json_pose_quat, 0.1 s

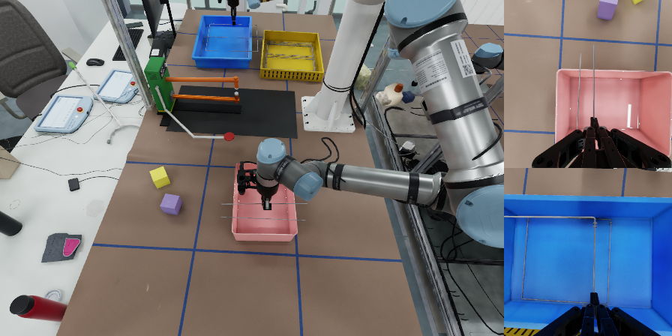R 560 -707 140, 0 0 -100, 5 -100 0, 4. L 338 658 157, 0 0 -100, 6 -100 0, 4. Camera 386 1100 1007, 1 -58 -82, -100 -4 2
{"right": {"position": [0.560, -0.707, 0.140], "rotation": [0.001, -1.000, -0.025, -0.002], "gripper": 0.004}, "left": {"position": [0.338, 0.658, 0.157], "rotation": [0.001, 1.000, 0.029, -0.001], "gripper": 0.004}}

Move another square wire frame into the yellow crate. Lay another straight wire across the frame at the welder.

{"right": {"position": [0.492, -0.617, 0.143], "rotation": [0.002, -0.999, -0.038, -0.002], "gripper": 0.000}, "left": {"gripper": 0.000}}
